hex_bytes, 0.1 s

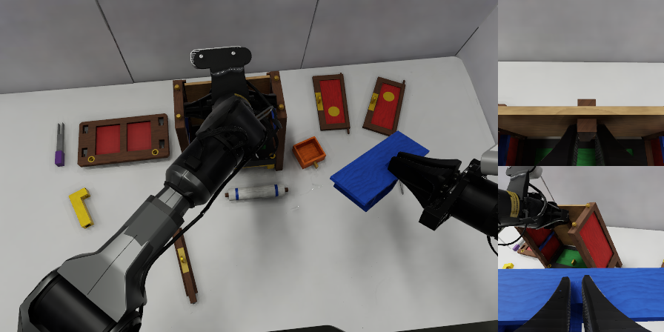R 203 453 184, -69 35 63, 72 39 58, 8. L -32 562 356, -8 73 68, 99 0 11, 12. Camera 760, 0 93 37, 100 -1 0

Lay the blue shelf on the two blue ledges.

800800800800800800FFF7FA8067FD800800800FFF
